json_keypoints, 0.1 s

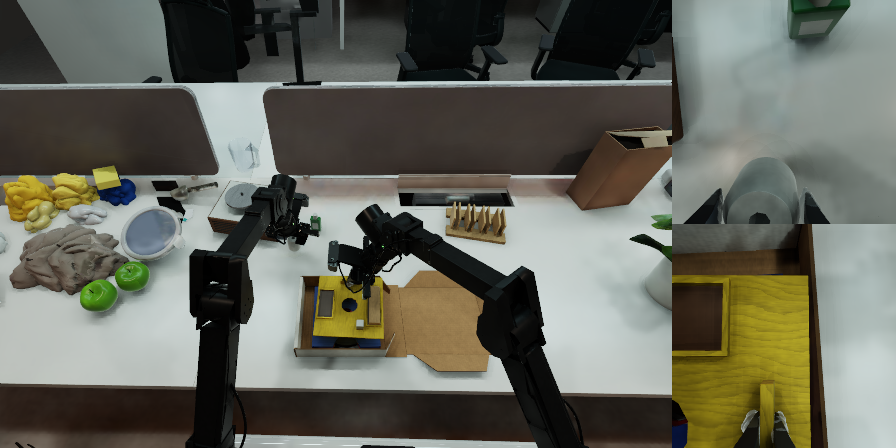R 398 61 75, 2 45 -89, 100 -5 0, 6. L 534 220 70, 33 -8 -94, -25 -97 -1, 36. Camera -66 76 819, 66 3 -75, 2 -100 -2
{"right": {"points": [395.3, 6.8, 181.6, 385.1, 61.9, 74.7, 411.0, 60.7, 74.8]}, "left": {"points": [494.2, 230.0, 182.3, 527.1, 193.1, 69.4, 541.3, 247.2, 69.7]}}

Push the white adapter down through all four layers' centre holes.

{"right": {"points": [394.4, 14.8, 183.9, 383.2, 71.2, 78.1, 403.2, 71.3, 77.9]}, "left": {"points": [494.3, 230.0, 182.3, 531.6, 210.5, 69.4, 536.7, 229.8, 69.6]}}
